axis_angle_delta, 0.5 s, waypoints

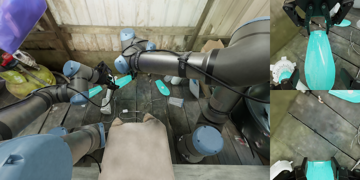R 444 15 163, 0 -6 -100, -82 -58 4, 52. L 371 119 176, 38 -52 -77, -81 -58 -1, 88. Camera -118 0 765, 59 -2 -81, -1 -100 1

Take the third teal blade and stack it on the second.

right rotation: -0.59 0.79 -0.19 0.1; gripper: 4.0
left position: 1.1 -1.7 -1.9; rotation: -0.74 0.67 0.00 0.4; gripper: 6.1
